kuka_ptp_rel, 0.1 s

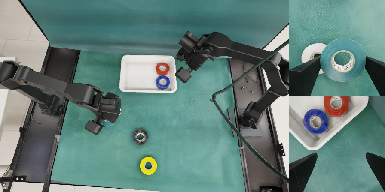R joints -39 101 85 -63 1 5, 201 -163 126, 11 14 -98, 78 -62 0, 86. L joints 0 84 54 -51 2 18, -37 196 66, -6 -16 -99, -91 41 -1, 67. Camera -242 20 865, 38 2 -93, 6 -100 1

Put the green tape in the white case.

R: GRIP(86.0)
L: PTP_REL {A1 5.40, A2 3.40, A3 3.39, A4 -0.71, A5 0.74, A6 6.56}
L: GRIP(26.1)
